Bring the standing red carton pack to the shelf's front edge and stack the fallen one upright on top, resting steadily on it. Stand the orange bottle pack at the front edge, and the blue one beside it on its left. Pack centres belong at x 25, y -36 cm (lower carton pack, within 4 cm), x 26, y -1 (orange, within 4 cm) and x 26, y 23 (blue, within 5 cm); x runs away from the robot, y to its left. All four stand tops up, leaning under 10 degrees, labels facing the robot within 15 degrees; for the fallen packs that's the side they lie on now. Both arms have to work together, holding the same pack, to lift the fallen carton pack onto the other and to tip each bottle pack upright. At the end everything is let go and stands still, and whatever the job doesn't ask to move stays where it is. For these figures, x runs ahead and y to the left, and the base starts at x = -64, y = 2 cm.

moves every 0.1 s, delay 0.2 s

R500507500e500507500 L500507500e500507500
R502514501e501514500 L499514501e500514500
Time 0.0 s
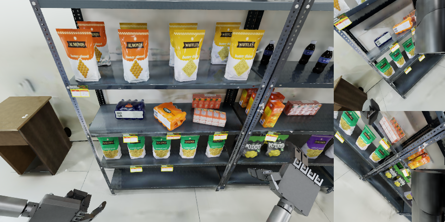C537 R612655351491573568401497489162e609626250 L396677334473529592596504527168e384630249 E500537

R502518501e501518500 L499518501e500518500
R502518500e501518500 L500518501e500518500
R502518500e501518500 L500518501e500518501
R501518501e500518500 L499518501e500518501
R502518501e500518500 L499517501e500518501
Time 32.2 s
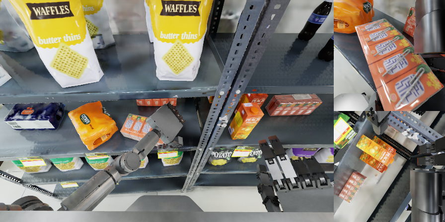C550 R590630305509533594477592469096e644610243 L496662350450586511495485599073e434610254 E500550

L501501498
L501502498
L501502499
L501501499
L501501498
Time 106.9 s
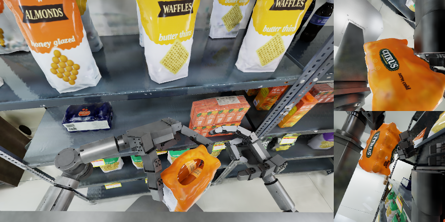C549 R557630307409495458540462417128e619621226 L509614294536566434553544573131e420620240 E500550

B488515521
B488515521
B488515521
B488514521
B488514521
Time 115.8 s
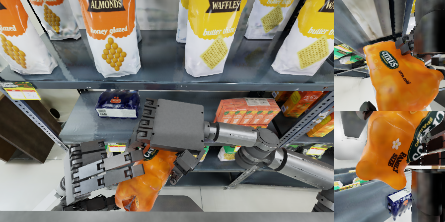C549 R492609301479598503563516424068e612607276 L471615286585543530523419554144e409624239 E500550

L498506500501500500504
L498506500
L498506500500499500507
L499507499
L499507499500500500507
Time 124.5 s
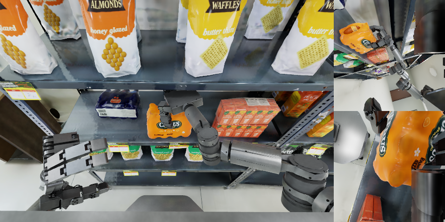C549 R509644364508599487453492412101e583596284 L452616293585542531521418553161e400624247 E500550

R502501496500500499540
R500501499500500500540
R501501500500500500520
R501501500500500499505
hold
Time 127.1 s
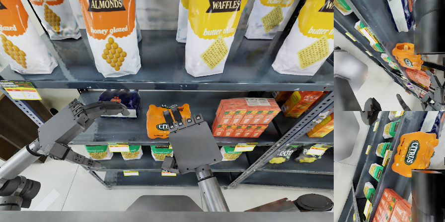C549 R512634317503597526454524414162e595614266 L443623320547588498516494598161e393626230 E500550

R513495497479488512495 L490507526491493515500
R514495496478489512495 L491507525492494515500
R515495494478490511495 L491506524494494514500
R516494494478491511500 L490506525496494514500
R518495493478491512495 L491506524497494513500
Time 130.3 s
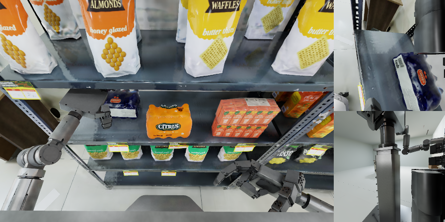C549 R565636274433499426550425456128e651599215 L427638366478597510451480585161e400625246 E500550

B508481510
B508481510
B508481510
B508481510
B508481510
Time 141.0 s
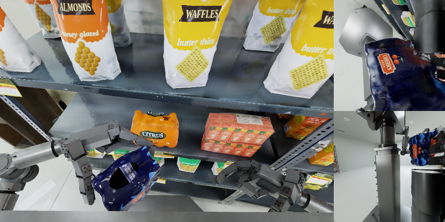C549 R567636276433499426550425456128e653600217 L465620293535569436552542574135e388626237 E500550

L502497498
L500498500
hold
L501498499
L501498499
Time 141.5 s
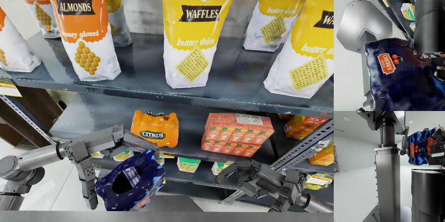C549 R567636276433499426550425456128e653600217 L468620290535566434555543572135e390626236 E500550

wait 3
B500504499
B499509498
B499514497
B498518497
B498520497
B497520497
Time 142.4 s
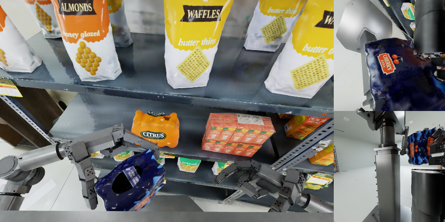C549 R566636276433499426550425456128e652600217 L468619290536566434555543572135e390626236 E500550

B497520496
B497520496
B497520496
B497520497
B497521497
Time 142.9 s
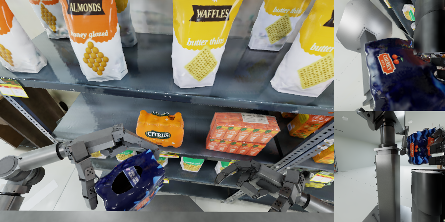C549 R562635273433499426550425456128e648598214 L464618288535566433555543572135e386625234 E500550

B497521496
B497521496
B497521496
B497520496
B497520497
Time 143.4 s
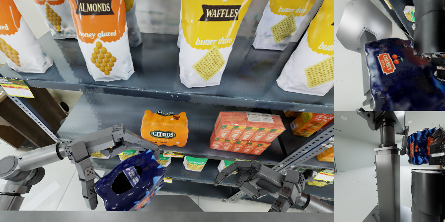C549 R567636275433499426549425456128e653599216 L469619290535566433555543572135e390626236 E500550

B498520497
B498520497
B497521496
B497521496
B497521496
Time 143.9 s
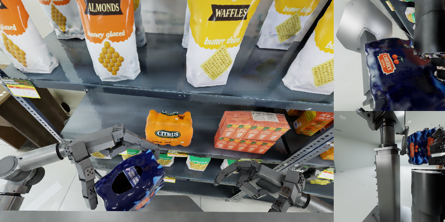C549 R563637271433499426549425456128e649600212 L465620287535566433555543571135e387627233 E500550

B497521496
B497520497
B497520497
B497520496
B497520496
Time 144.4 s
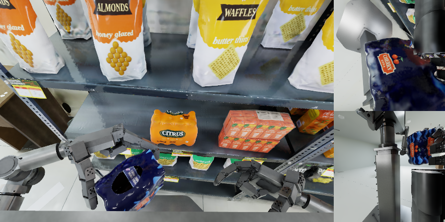C549 R563635277432499426549425456128e649598217 L465618292535566433555543571135e386625238 E500550

B497521496
B497521497
B497521497
B497521497
B497520496
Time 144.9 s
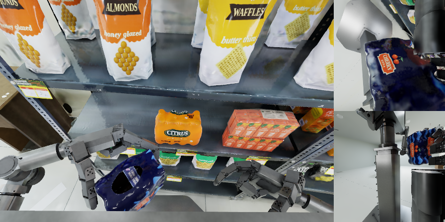C549 R565633273433499426549425456128e651596214 L467616289535566433555543571135e388623235 E500550

B497520496
B497520496
B497520496
B497520497
B497521497
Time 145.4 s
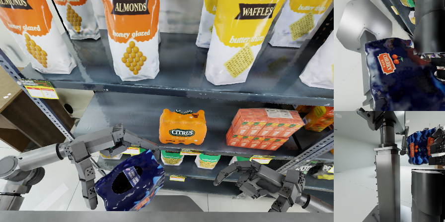C548 R566634277434499425550425457128e653597219 L468617291536566434554543572135e390624236 E500550

B497521497
B497521496
B497521496
B497520496
B497520496
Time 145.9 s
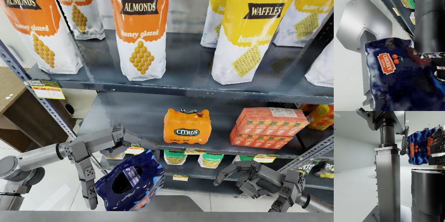C549 R564635274433499426549425456128e650598215 L466618290535566433555543571135e388625236 E500550

B497520496
B497520497
B497520497
B497520497
B497520496
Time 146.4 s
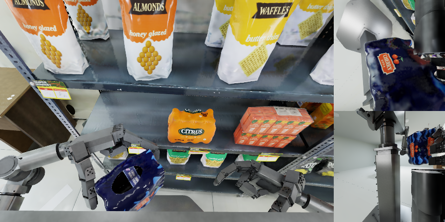C549 R567635275433499425550425457128e654599216 L469618289536566434554543572135e391625234 E500550

B497521496
B497521496
B497521496
B497521497
B497520497
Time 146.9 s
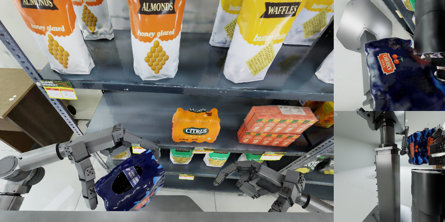C549 R566637274433499426550425456128e652600215 L468620289535566433555543572135e390627235 E500550

B497520496
B497520496
B497520496
B497521496
B497521496
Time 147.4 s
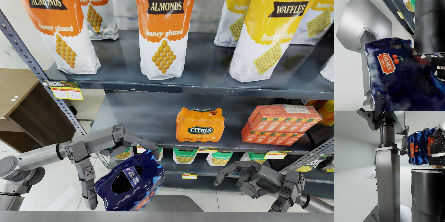C549 R566636275433499425550425457128e652600216 L468619289536566434554543572135e390626234 E500550

B497521497
B497520497
B497520497
B497520496
B497520496
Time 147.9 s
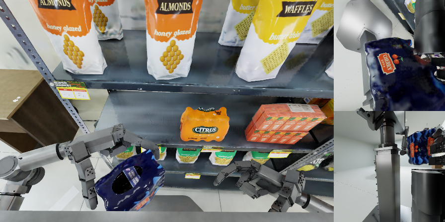C549 R567630271433499426550425456128e653594212 L468613286536566433555543572135e390620232 E500550

B497521496
B497521496
B497521497
B497520497
B497520497
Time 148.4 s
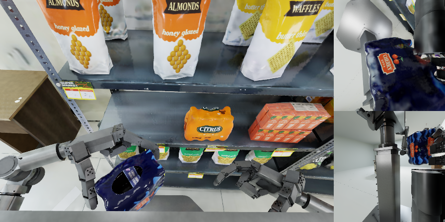C549 R565637275433499426550425456128e651600216 L467620290536566434555543572135e389627236 E500550

B497520496
B497520496
B497520496
B497521496
B497521496
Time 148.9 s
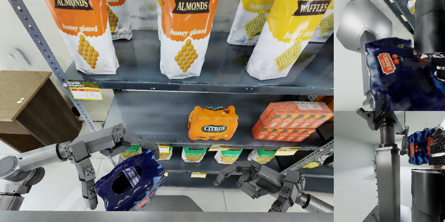C549 R564637272433499426550425456128e650600213 L466620287535566433555543572135e388626233 E500550

B497521497
B497520497
B497520497
B497520496
B497520496
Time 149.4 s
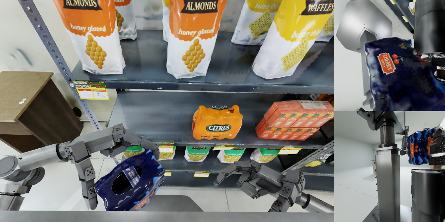C550 R566634275432499427549425456128e651598215 L468617291535566433556543571135e389624238 E500550

B497520496
B497520496
B497520496
B497521496
B497521497
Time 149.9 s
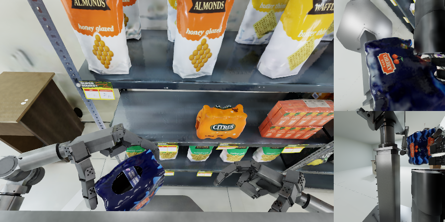C550 R564638271434499425550425457128e651601213 L465621284537566434554543573135e388627228 E500550

B497521497
B497516498
B498510498
B498506499
hold
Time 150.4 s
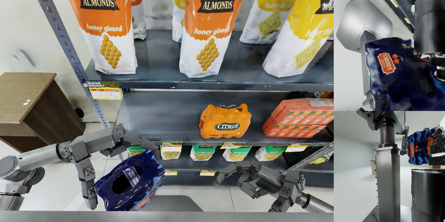C549 R565636274433499426550425456128e652599215 L467619289536566434555543572135e390626235 E500550

hold
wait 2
R493498509504501502500 L509499503501501500490
R485497518508503504500 L518497507
R477494528512504506500 L529495510503503500490
R472493535515505506500 L536495511504504500490
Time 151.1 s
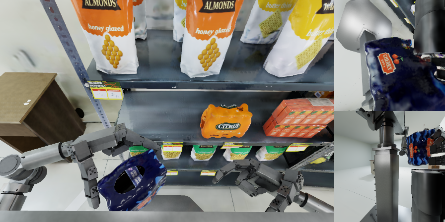C549 R565640278432500426551428453128e651607219 L471624291536566434555543572135e393631237 E500550

R469491538516505507500 L539493512503504500490
R468491539516505508500 L540493513503504500490
R469492537515505507500 L538493513504504500490
R471492535514505507500 L536493511503504499490
R477494529512504506500 L529494509502503499490
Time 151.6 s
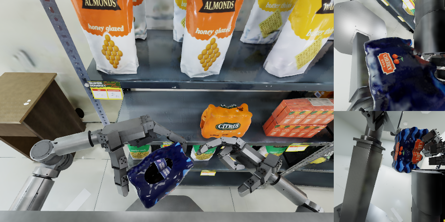C549 R550637296425511434553450431128e635621229 L490621297531570435559539571135e405629248 E500550

R480495523510503504500 L523495507502503500490
R486497516507502503500 L517497505
R490497511504501502500 L512497504e513495505
R495499506 L506498502
R498499502 L502499502
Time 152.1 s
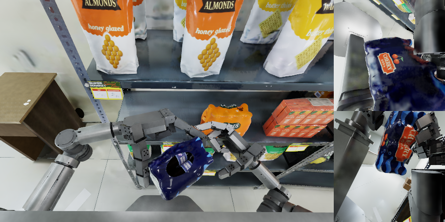C549 R540634309421516441552468421128e621627242 L503619301528572436563537569135e414625256 E500550

hold
hold
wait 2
R496503497499500503500
R491505493497499506500
R488506492495498508500
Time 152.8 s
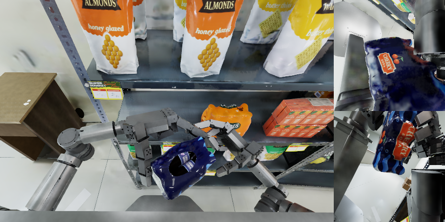C549 R539634310420516442552469420128e618627243 L504619301528572436563537569135e416624256 E500550

R487506492495498508500
R486505492496499506500
R487505492496499505500
R485504489497499504500
R483503488
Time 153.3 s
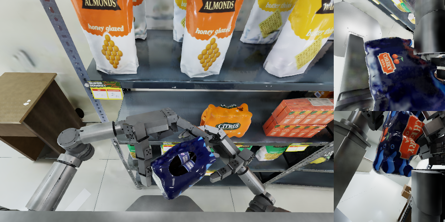C549 R533637306420502439557470424128e609628245 L504619301528572436563536569135e416624256 E500550

R484501489
R486501489
R488501491
R489501493
R491500499500500500482
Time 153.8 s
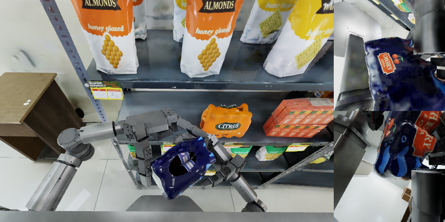C549 R525638300421498439559470425128e603628243 L504619301528572436563536569135e416624256 E500550

R494499504500500500482
R495499506500500500483
R495499506500500500488
R495499505500500500483
R495499505500500500486
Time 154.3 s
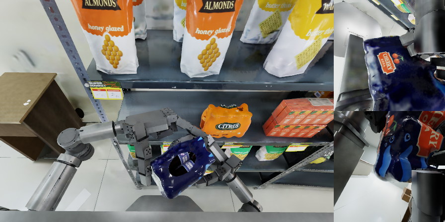C549 R522637301421497439559470425103e600628243 L504619302528572436562537569135e416624256 E500550

R494500507501500500480e493498508
R495499506501500500483
R494499505500500499477
R495500507501501498480
R499501503501501499460
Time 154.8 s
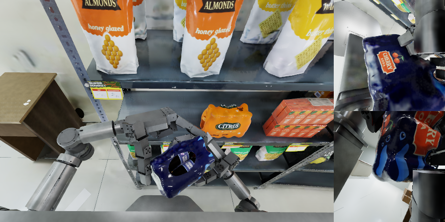C549 R521637303422496438560470426087e598627246 L504619302529571436562537569135e416624256 E500550

R498505504502501497462e497500503
R499501501501500499467
R500501501500501500474
R500501500500501500474
R500501500500500500475
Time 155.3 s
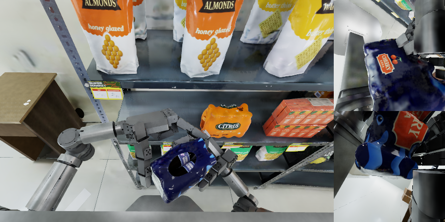C549 R519636304422498438560471425071e597627247 L504618301528570435564537568135e416624256 E500550

hold
hold
hold
hold
R500498501503499497490 L498500498504499497490
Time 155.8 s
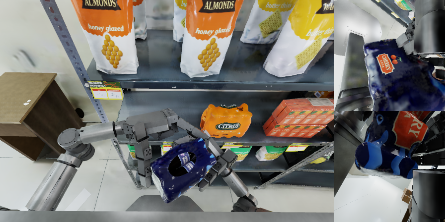C549 R519636304421498438560471425070e597627248 L504618301528571435564537568135e416624255 E500550

R499496501505498495490 L496500497506498495490
R499495502508497492490 L493500495507497492490
R498493503511496489490 L491501494510496490490
R499492503512496489490 L491501493511495489490
R498491503512496490490 L492500492511496489490
R497491503512496489490 L492501492511496489490
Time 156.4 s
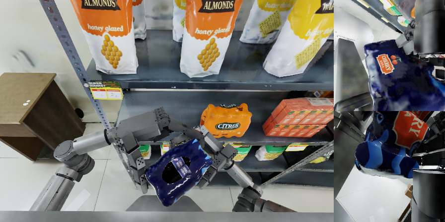C549 R518633305426517435560473425069e605627249 L501618299541575448564517575135e416626246 E500550

R497490503513496489490 L493501493511496489490
R497490502514496490490 L493501492512496490490
R496489503514496490490 L492501492513496490490
R495488502515496490490 L492501492514496489490
R495488502517495490490 L493501492515495489490
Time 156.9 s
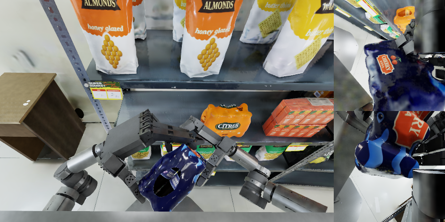C549 R516628305437545437561480424069e614625255 L497619295559576471558486581135e418627236 E500550

R494487501517495490490 L493502492516496490490
R494486501518496490490 L493502493517496491490e495502502
R493486500519496491490 L494502493517496491490
R493486499518496492490 L494503492518497492490
R493486498518496493490 L494502494518497493490
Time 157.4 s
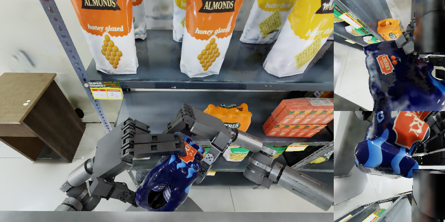C549 R513622305453574452565492425069e619620264 L494619292573568499545452575135e419627234 E500550

R492486497519496493490 L494502494518497493490
R492487497520496494490 L494503494519497493490
R493487496520496495490 L495503495519497494490
R493487496519497495490 L495502496518497496490
R493488496518497496490 L495502496518498496490
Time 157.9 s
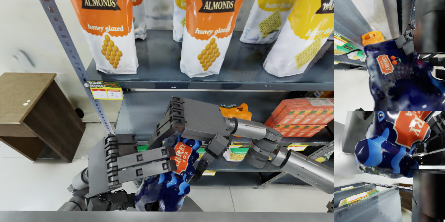C549 R509615304466592478571510430069e621615273 L490620289581553526532423556136e417627240 E500550

R494490496516498497490 L496502497516499497490
R495492496514498498490 L497502498513499498490
R496494497511498499490 L497501498511499499490
R497495497508499499490 L498501497508499499490
R499497499504500499490 L499502498504500499490
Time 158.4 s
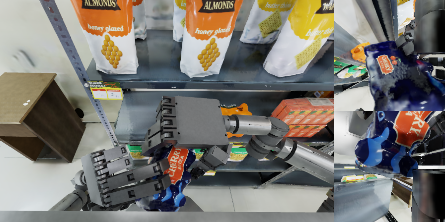C549 R506610301472596505575525438069e621610278 L488621288582538543525409532136e415627248 E500550

L499503499
Re497504498
Re497504497
hold
hold
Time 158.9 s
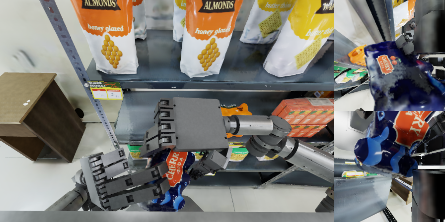C549 R505610301474596510576527440069e621610279 L488621288582535546524407527136e414626250 E500550

L499501499
L499502499
L499503499500500500514
L499503499
L499503500
L500504500500500500490
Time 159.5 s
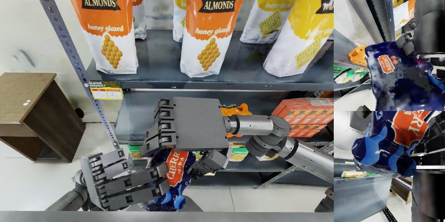C549 R505609301473596511575528440067e621610279 L487622288582535546524407528143e414626250 E500550

L500504500500500500495
L499504499
L498505499501501500504
L498506500
L499505500500500501505
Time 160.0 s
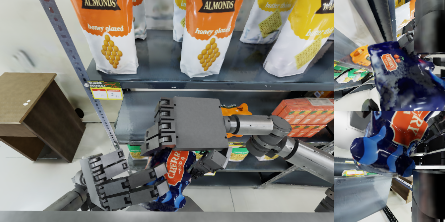C549 R505610302473596511575528440067e621610279 L487623289582534546524407528147e413626251 E500550

L499505500
L499505500500500500505
L499505499
L499505499500501500506
L499505500
